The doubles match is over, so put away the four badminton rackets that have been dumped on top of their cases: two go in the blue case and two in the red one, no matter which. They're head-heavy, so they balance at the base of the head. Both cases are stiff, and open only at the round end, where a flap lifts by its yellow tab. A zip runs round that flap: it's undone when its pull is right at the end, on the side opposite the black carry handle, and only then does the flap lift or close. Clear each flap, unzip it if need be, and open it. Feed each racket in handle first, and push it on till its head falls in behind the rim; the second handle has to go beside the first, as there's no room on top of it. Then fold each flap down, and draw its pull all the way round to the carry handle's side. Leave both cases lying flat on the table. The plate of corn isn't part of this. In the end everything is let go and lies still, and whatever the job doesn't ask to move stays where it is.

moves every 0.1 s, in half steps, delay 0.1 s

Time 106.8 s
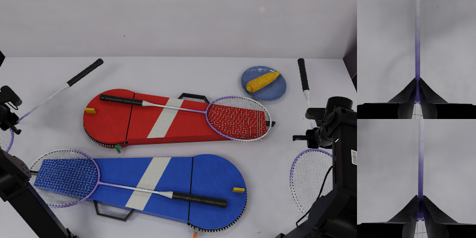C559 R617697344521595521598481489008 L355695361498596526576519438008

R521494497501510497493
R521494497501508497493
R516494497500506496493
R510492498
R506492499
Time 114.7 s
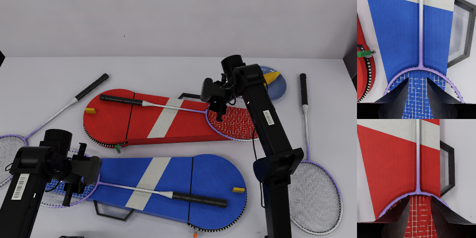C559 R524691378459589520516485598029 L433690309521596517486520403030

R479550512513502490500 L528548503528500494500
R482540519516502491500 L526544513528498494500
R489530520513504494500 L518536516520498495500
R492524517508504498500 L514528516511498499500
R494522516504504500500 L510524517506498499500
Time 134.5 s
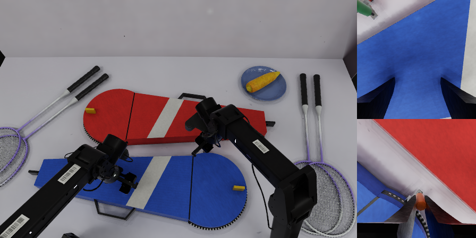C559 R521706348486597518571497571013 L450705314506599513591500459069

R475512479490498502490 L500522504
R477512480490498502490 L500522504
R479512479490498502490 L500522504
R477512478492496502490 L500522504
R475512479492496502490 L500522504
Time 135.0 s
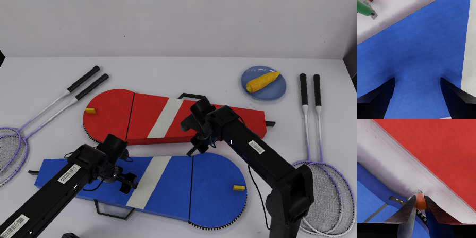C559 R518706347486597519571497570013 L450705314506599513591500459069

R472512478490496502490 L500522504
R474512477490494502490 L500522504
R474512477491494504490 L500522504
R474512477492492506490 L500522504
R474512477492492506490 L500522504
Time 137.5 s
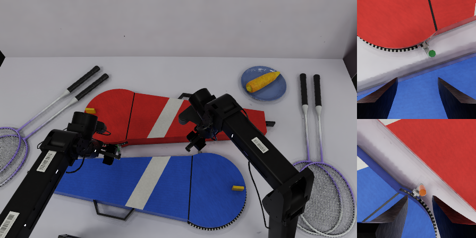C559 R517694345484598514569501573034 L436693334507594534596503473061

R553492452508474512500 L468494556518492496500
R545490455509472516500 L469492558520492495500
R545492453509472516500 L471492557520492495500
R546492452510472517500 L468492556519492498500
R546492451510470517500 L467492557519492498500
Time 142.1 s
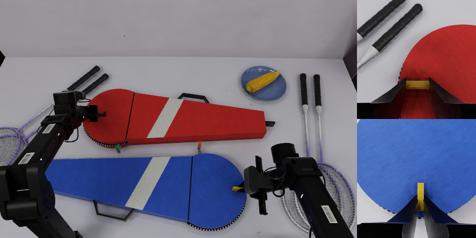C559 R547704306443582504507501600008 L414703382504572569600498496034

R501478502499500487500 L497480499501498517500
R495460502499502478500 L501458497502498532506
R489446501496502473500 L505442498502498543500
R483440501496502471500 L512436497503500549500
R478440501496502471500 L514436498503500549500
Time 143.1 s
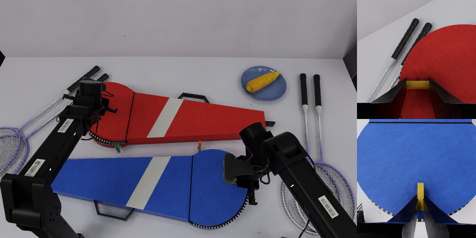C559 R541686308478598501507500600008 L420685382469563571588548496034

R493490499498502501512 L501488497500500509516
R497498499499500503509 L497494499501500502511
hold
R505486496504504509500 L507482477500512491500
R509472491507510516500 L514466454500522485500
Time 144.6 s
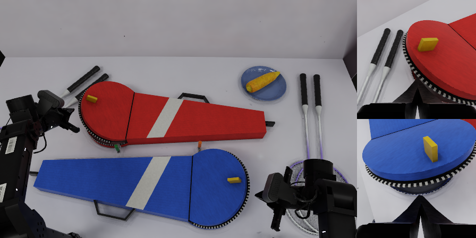C559 R556688297444579525543501590000 L408682367531562573586515451000

R486534513515508524500 L489538494502542471500
R455528521511500510500 L491538495502542471500
R444490526508500503500 L511534499503532477500
R449458523 L529528502501522484500
R460448518500508500500 L534518507501516488500
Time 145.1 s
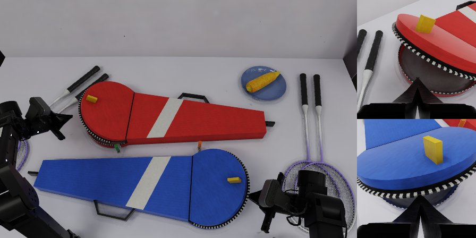C559 R549693299435569532545501589000 L405692367559553561572500431000

R458444515501506502500 L542502510500510491500
R454440514 L546484510502504495500
R451434513 L552474509
R466452513501506502500 L536482506
R467462515503506501500 L538468500
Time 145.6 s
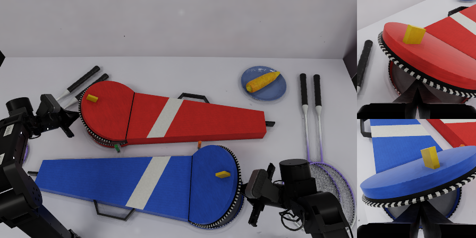C559 R538680301436570532546501589000 L413691370563550560569500428000

R462464513 L548448494498502495500
R454456514505504502500 L558430493498504495500
R467468515503504503500 L543448493498504495500
R467472515503504503500 L545456493496502495500
R460472514505504502500 L554456493496500495500
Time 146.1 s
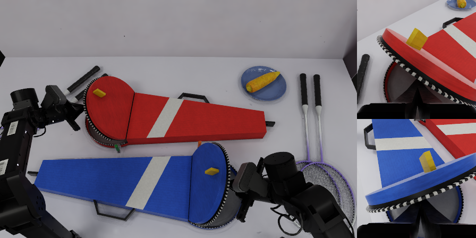C559 R530674302437571532546502589000 L421681371563550560569500427000

R454466514506502504500 L567444493
R444466517506504504500 L570448494
R433466517506504504500 L570454494
R425470519506504504500 L574460495
R423474520506504504500 L574464495
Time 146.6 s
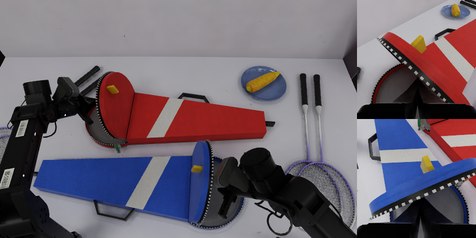C559 R516669303437571531546501589000 L437670370563551559569499428000

R423480520506504504500 L576472494
R421484519506504504500 L577476496
R427490518504504505500 L574484495
R436494518504504505500 L564494495
R448494515505504506500 L552496494
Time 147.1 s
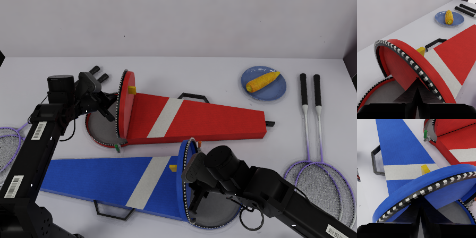C559 R500668305438572531546501589000 L453666370563550559569499428000

R466490513507504506500 L531498495
R483488510506504504500 L526498495
R492486510504502505500 L526500495
R493488510504502505500 L530502493
R494488507504502505500 L525502493
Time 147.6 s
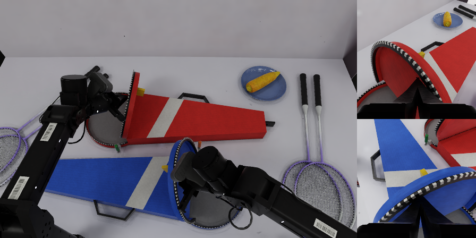C559 R496669306438571533547501588000 L459666370563550559569499428000

R494490507504502505500 L523500494
R494490507 L522500495
R495492504 L522500495
R497496503 L521502493
L516502493
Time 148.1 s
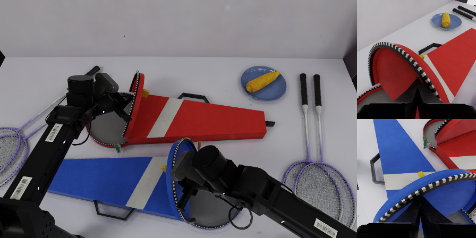C559 R496667307437570534548500588000 L463666370562550560570499428000

L510502493
L506500495
L506500495
L506500495
L506500495
L506500495
L505500496
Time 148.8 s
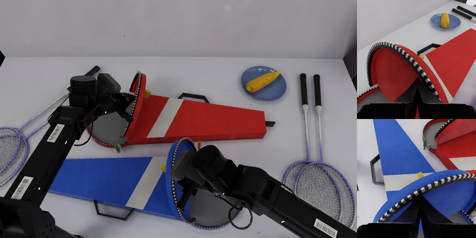C559 R495667307437569534548500588000 L464666370563550559569499428000

L503500497
L503500497
hold
hold
hold
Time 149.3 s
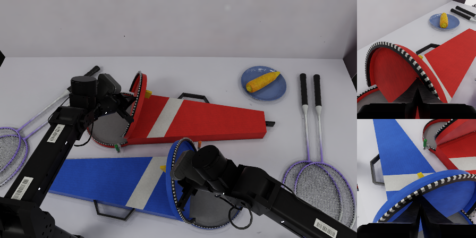C559 R495667307437569534548500588000 L464666369563550559569498428000

R528508505497506497500 L475508498497500503500
R556514512491514495500 L450514496493498510500
R574518512489520494500 L430520497491494515500
R577522509487520495500 L427520498492494517500
R577524509486518493530 L428522497492494517500
R575522510486518493530 L428524500492496517500
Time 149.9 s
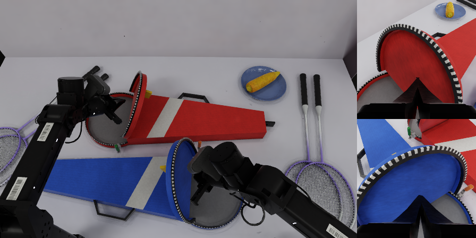C559 R511671311444574538560504580008 L451669368558558557571499429000

R574522508486518493522 L427526498492496517530
R573522506486516493505 L428526497492496517530
R573522506486516493500 L428524497492496517522
R573522506486516493500 L427524498490494518505
R573522506489516494500 L426526496490494518500
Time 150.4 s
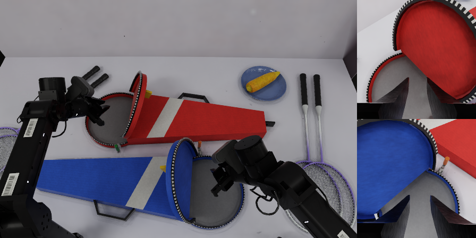C559 R528675315454580539573509568029 L436674367550567555573502431030

R573522506489516494500 L426526496490494518500
R573520506487516495500 L426526496490494518500
R572520504486516493500 L425526495490494518500
R571522505486514493500 L425526495490496518500
R571522505487514495500 L425526495489496518500
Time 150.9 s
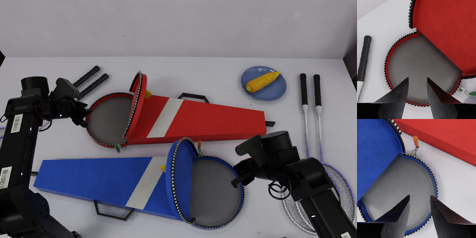C559 R546680319464585539584511554029 L420679366540575553575506434030

R571522505487514495500 L425526495488496517500
R568520504487514495500 L426526492488496517500
R568520504485516496500 L426526492490494516500
R569518506488516497500 L426526492490494518500
R569518506488516497500 L424524493490496518500
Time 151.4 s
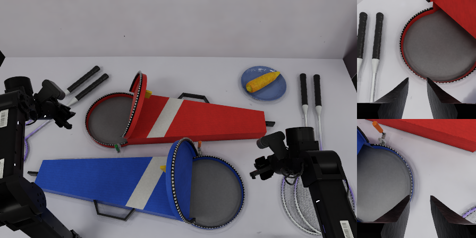C559 R562685322473589536591512540029 L406683366531581549576509436030

R567516507488514497500 L424524493488496517500
R565516508487514495500 L426526492488496517500
R565516508487514495500 L427528489488496517500
R569518506487516495500 L427526489488496517500
R571518505487518495500 L425524490488494517500
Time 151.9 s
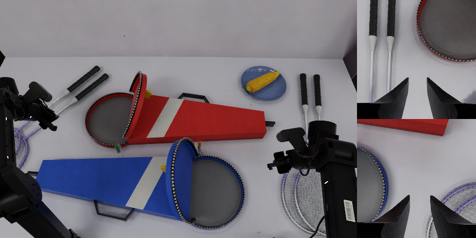C559 R579689326481593531596511525029 L390687365520587545577514438030

R569518506487518495500 L427526489487494515500
R570518508487516495500 L427526489487496515500
R570518508487516495500 L427526489487496515500
R570516508487518495500 L426526488487496515500
R570516508487518495500 L426526488487494515500
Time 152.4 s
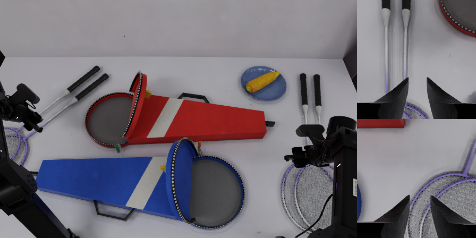C559 R599694329490596524599508506029 L373692364508592539578519440030

R570518508485518496500 L426528488487494515500
R569518506485518496500 L426526488487496515500
R566518505486518498500 L426526488487496515500
R562516505488518497500 L432526487487496515500
R552514503488516499500 L443524486488496512500
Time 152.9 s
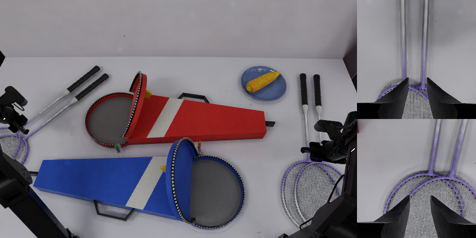C559 R615698332497598518600505493029 L358696363498594534578523441030

R540512501488512499500 L453520488489496509500
R521508497491508500500 L469514490492498506500
R515506495492506502500 L475514489494498505500
R516504497494506501500 L475514489493498503500
R518508496494506501500 L472514491494498505500
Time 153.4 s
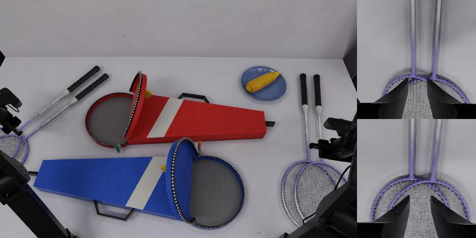C559 R623700334500599513599502484029 L351698363492595530577525442030

R514506496494506501500 L475516489493498503500
R512504497494504501500 L478512490493498503500
R512504497494504501500 L478512490493498503500
R511506495492504502500 L480514489493498503500
R511506495492506502500 L480514489493498503500
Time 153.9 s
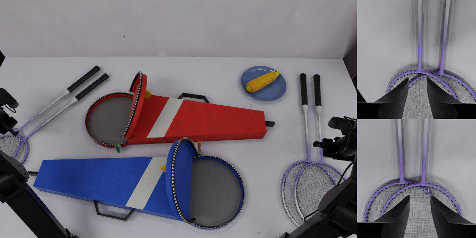C559 R628701335502599511598500481029 L347699363489595529577527442030

R504504494495504502500 L484512490493498503500
R498502492 L491510489494498501500
R497500493 L493510490
R495500494 L494510492
R495500494 L494510492
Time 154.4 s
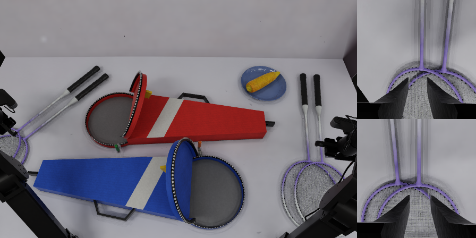C559 R629702335502599510598500479029 L345700362488595528577527442030

R495500494 L494510492
R496500495 L495506494
R497502497 L498504495
hold
hold
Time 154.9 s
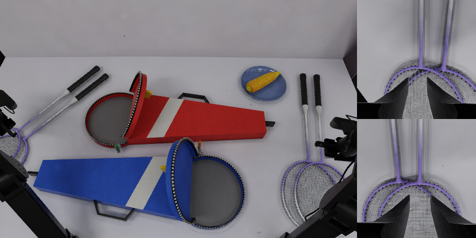C559 R629702334501600509598500479029 L345701361488596526577525442030

hold
hold
R501522511 L503518512
R504540523 L508538523
R505554531 L514552531
R505552531 L515558533
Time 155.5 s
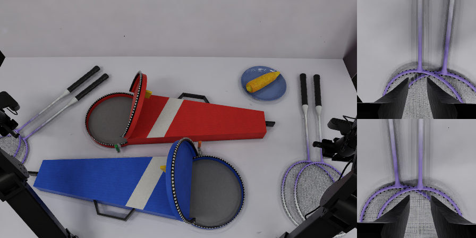C559 R629707336501600508598501478029 L346705363488596526577526441030

R505542524 L507550525
R503534516 L500538520
R502530510 L498534514
R502530508 L499534512
R502518508502500499470 L500526509500500500470
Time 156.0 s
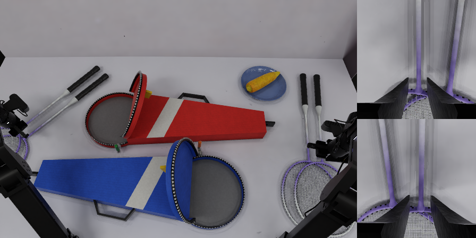C559 R630717339501600508598501478029 L346715367488596526577526441030

R501506506502500499470 L502514505500500500471
R500500504502500499483 L502506504500500500483
R500500504502500499492 L503504503500500500493
R499500503502498499492 L503504503500500500493
R499500503502498499493 L503504503500500500493
L503504503
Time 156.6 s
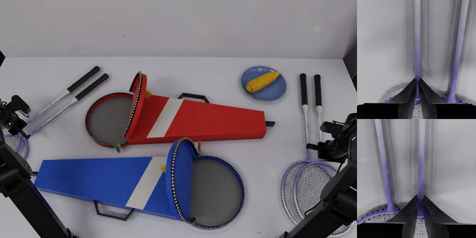C559 R630718340501600508598501478008 L346717368487596526576526441008

L503504503
L503504501
L503504501
R499454503 L505464498
R499408503 L509422491
R499386494498492501492 L507400477498504501493
R496392477494484501492 L502402462499506503493
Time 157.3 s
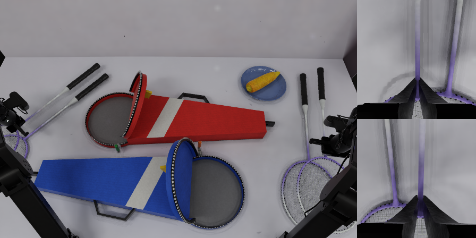C559 R630705342502599512598500480008 L348707368488596526576526441008

R493428461492472502493 L495430452495518504493
R495460452492464502493 L487450453496530506493
R499482454494458501493 L478468451495538509493
R499486465497454499493 L475472450495540509493
R498492468498454501493 L474472448495542509493
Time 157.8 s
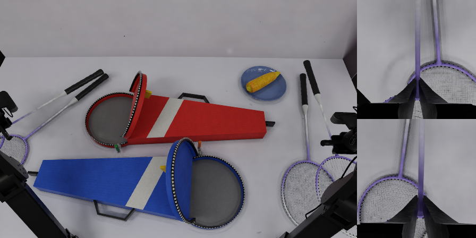C559 R629696336499600509600501504008 L346699359490596525564525428008

R498494468498454501492 L479474448497542508493
R499494465497456499492 L479472448497542508493
R499494463497454499492 L477472449495542509493
R499494463498454501492 L486478465497528508493
R500494461498454501492 L494484483500514504493
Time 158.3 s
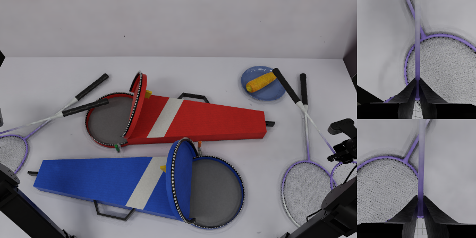C559 R629695330497600508592500538008 L340696348494597524539525411008

R498494461498454501492 L500486496
R498494461497456499492 L498486496
R497494464496456502492 L498486496
R496496462496454502492 L500488496
R496496462496454502492 L498490496
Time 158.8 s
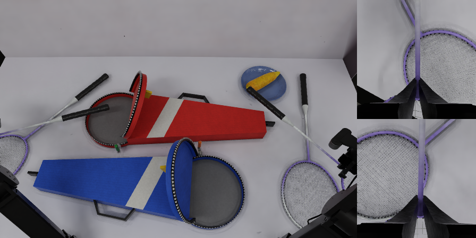C559 R629695323494600505572500570008 L340695347494597525535525410008

R496494462498454501492 L498492496
R499494463497454499492 L498494496
R498496461496454500492
R499496459494456496492
R501496453493458494492
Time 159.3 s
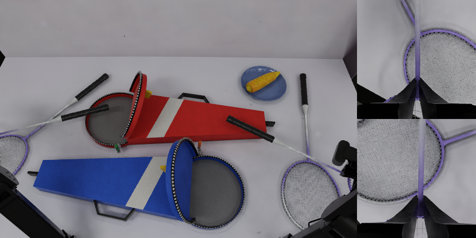C559 R628695317493600503546500589008 L340694347494597525535526410008

R501494464496472495492
R503496468496474495492
R502498471496472495492
R501496469495472494492
R501496478496482495492
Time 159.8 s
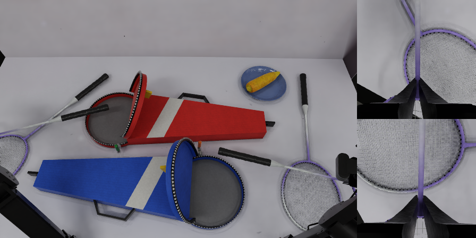C559 R629696310497600501521500598008 L340694347494597525535526410008

R501496478497486497492
R503496477497484497492
R503496472496480495492
R503496472495478494492
R501496478494486496492
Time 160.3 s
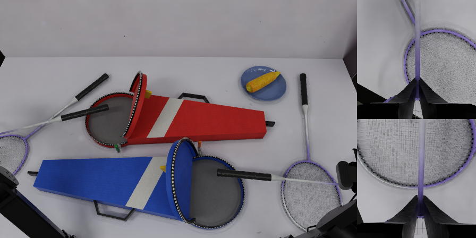C559 R629696307500600501509500600008 L340694347494597525535526410008

R500494485495494498492
R499496487
R499496487
R499496487
R499496487
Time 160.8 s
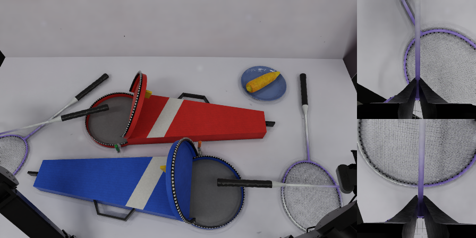C559 R629696306501600500505500600008 L340694347494597525535526410008

R498496490
R499498494
hold
hold
hold
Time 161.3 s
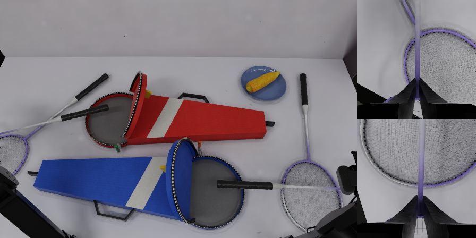C559 R629696305501600498505502600008 L340694347494597525535526410008

hold
R472506502500500496492 L528508505497502503493
R446512503500502491492 L555516510497502508493
R431516507500504491492 L574520521498504510493
R433518508501506488492 L571520525501502511493
R435518508501506488492 L566520525500502509493
R434518506501506488492 L564520526499502507493
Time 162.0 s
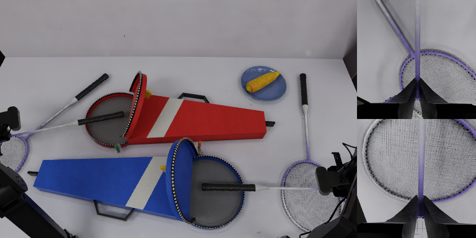C559 R616698305507600498504502600008 L354697349489597522530524408008

R434518506502508495492 L567520531502506504493
R433518507501508502492 L568522533502506499493
R432518505502508504492 L567520535503508497493
R429520504502508504492 L567520535503508497493
R427518505502508505492 L569518535503508497493
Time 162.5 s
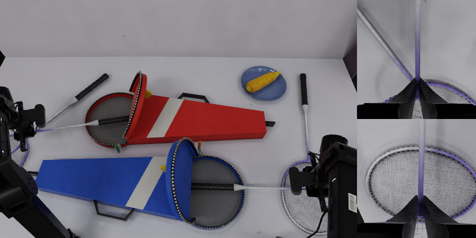C559 R598703306510600497507502600008 L372702356490597523524525406008

R428518506502508505492 L570516534503506497493
R427516505502508504492 L572514533503506497493
R426514505502508504492 L571514531503506497493
R427512505502508504492 L571514531501508497493
R427512505502508504492 L571512531501508497493
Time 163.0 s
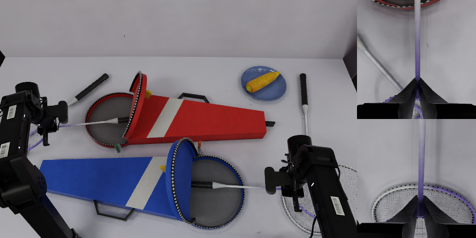C559 R583705307507600498509502600008 L387704363494597525518526405008

R427512503502508504492 L572516533500506496493
R425512504502508504492 L572516533500506496493
R425512504502508504492 L572516533501506497493
R425512504502508504492 L572514533501506497493
R426512505500508504492 L572516533500506496493
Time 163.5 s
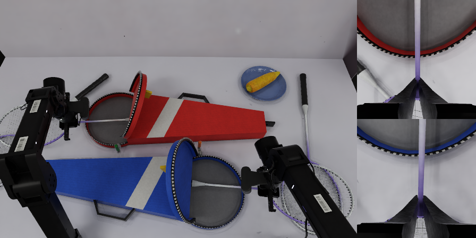C559 R564708307505600498511501599008 L406707370498597525511525404008

R426512507502508504492 L571516531500506496493
R426512507502506505492 L572518529500506496493
R425512508502506505492 L575520530502506495493
R423514509501504506492 L575520530502506495493
R423514509501504506492 L575520530499506494493
